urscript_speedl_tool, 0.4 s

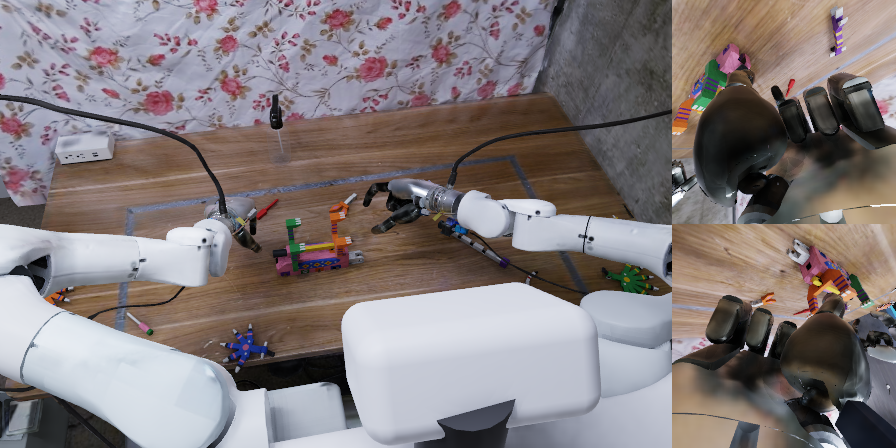R 82 910 738, -70 70 -13, 18 0 -98, 62, tips -5 -136 242, -4 -210 242, 9 -149 145, 31 -152 139, 49 -153 126. L -175 927 691, 17 98 8, -32 -2 95, 31, tips -33 151 226, -32 191 223, -17 158 128, 3 162 122, 21 171 111. Camera 1060, 0 78 62, 100 0 0

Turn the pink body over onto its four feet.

speedl(in_tool([0.040, -0.006, 0.105, 0.02, 0.00, -0.01]), a=5) # right
rq_move(83) # right
set_thumb([0.000, 0.000, 0.000]) # right
set_index([0.000, 0.000, 0.000]) # right
set_middle([0.000, 0.000, 0.000]) # right
set_ring([0.000, 0.000, 0.000]) # right
set_little([0.000, 0.000, 0.000]) # right
speedl(in_tool([0.000, 0.000, 0.000, 0.00, 0.00, 0.00]), a=5) # left
rq_move(163) # left
set_thumb([0.000, 0.000, 0.000]) # left
set_index([0.000, 0.000, 0.000]) # left
set_middle([0.000, 0.000, 0.000]) # left
set_ring([0.000, 0.000, 0.000]) # left
set_little([0.000, 0.000, 0.000]) # left
